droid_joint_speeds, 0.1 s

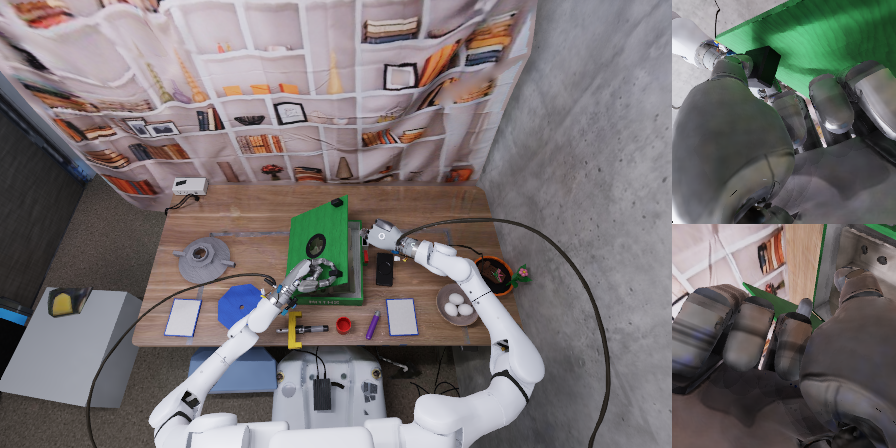R joints -15 -68 -43 -101 -60 33 -7, 616 -159 244, 64 6 -76, -44 -79 -43, 32, tips -51 -142 232, -47 -181 231, -19 -137 132, 1 -142 128, 18 -151 119. L joints 51 46 36 -110 -15 -19 6, 464 -26 259, -6 -96 -26, 100 -6 0, 15, tips -75 152 219, -76 178 220, -42 139 132, -21 145 131, -2 149 119. Camera 58 -13 1304, 49 -2 -87, -1 -100 1

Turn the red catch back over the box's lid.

[-0.02, 0.00, -0.01, -0.03, 0.03, -0.05, 0.03, 0.63, 0.000, 0.000, 0.000, 0.000, 0.000, 0.000, 0.000, 0.000, 0.000, 0.000, 0.000, 0.000, 0.000, 0.000, 0.000, -0.16, -0.03, 0.21, -0.26, 0.52, 0.74, -0.02, 1.00, 0.000, 0.000, 0.000, 0.000, 0.000, 0.000, 0.000, 0.000, 0.000, 0.000, 0.000, 0.000, 0.000, 0.000, 0.000]
